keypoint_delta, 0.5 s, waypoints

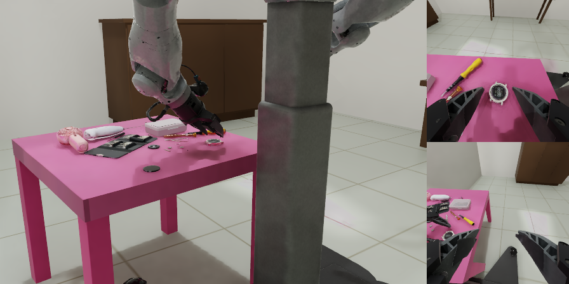R 201 158 1205, -53 61 60, 75 0 66, 79. L -4 291 1102, 52 71 48, 67 0 -74, 57. Camera 323, 0 28 96, 100 0 0

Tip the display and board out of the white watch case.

L501519499504500497498500504
